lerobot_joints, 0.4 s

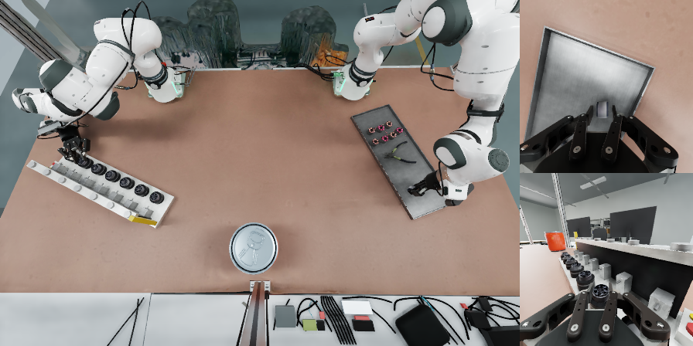R joints 0 79 -64 -126 134 48 -145, 439 -852 69, 87 44 -22, 45 -89 -1, 36. L joints 4 34 14 -113 -12 144 -13, 577 720 33, -1 0 -100, 63 -77 0, 43. Camera 818 25 943, -33 -2 -94, 0 100 -2
{"right_j1.pos": -0.3, "right_j2.pos": 79.4, "right_j3.pos": -64.0, "right_j4.pos": -125.6, "right_j5.pos": 133.5, "right_j6.pos": 48.0, "right_j7.pos": -145.4, "right_grip.pos": 40, "left_j1.pos": 4.1, "left_j2.pos": 33.5, "left_j3.pos": 13.6, "left_j4.pos": -112.9, "left_j5.pos": -12.3, "left_j6.pos": 144.1, "left_j7.pos": -13.1, "left_grip.pos": 48}

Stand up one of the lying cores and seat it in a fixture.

{"right_j1.pos": -0.4, "right_j2.pos": 79.9, "right_j3.pos": -64.4, "right_j4.pos": -125.0, "right_j5.pos": 133.3, "right_j6.pos": 48.0, "right_j7.pos": -145.5, "right_grip.pos": 69, "left_j1.pos": 4.1, "left_j2.pos": 33.5, "left_j3.pos": 13.6, "left_j4.pos": -112.9, "left_j5.pos": -12.3, "left_j6.pos": 144.1, "left_j7.pos": -13.1, "left_grip.pos": 2}
